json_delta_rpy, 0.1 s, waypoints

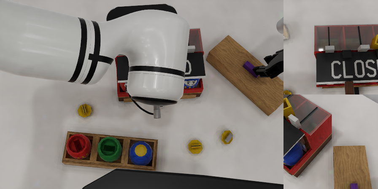R 408 -288 103, 32 25 -91, 61 -79 0, 34. L 348 -19 164, 31 -3 -95, -5 -100 2, 64. Camera 105 21 764, 36 -3 -93, -8 -100 0

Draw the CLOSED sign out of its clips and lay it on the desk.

{"right": {"position": {"x": -0.6, "y": 0.3, "z": 0.5}, "rotation": {"roll": 0.2, "pitch": -0.4, "yaw": 0.0}}, "left": {"position": {"x": -15.9, "y": 4.8, "z": -8.2}, "rotation": {"roll": 1.1, "pitch": 2.9, "yaw": 2.1}}}
